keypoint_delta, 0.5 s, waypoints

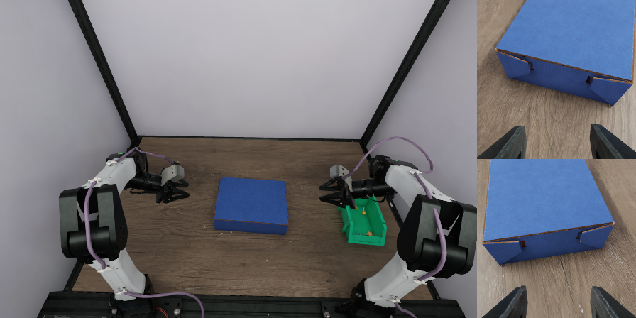R 292 644 444, -82 54 22, 25 -1 97, 39. L -172 658 463, 81 57 16, 21 -3 -98, 40. Camera 804, 1 73 68, 100 -1 0

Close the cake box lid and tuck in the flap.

R500503500499498493501500502 L498496500505494498503493507
